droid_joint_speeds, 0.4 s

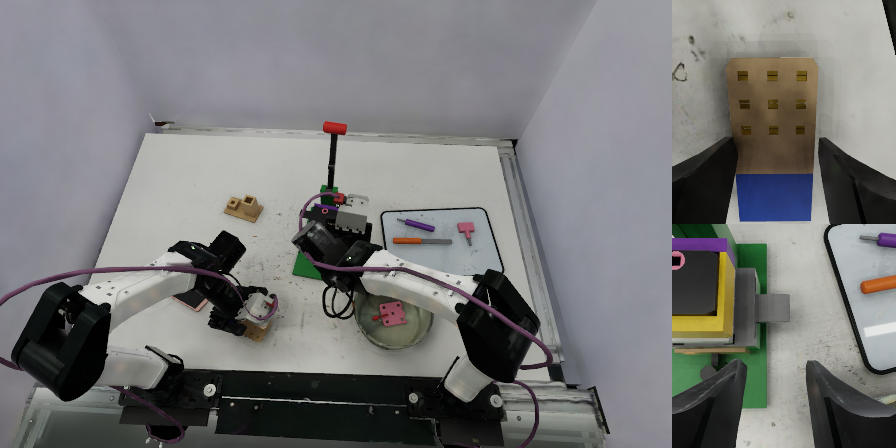R joints 54 92 64 -28 51 49, 305 -70 137, 84 -15 -53, -18 -98 0, 39. L joints -28 78 40 -51 31 84, 150 162 37, -22 -46 -86, -92 39 3, 55. Camera -152 -48 935, 54 1 -84, 3 -100 1

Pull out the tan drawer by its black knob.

[0.00, 0.00, 0.00, 0.01, 0.01, 0.02, 0.56, 0.00, -0.03, 0.09, -0.13, 0.00, 0.00, 0.85]
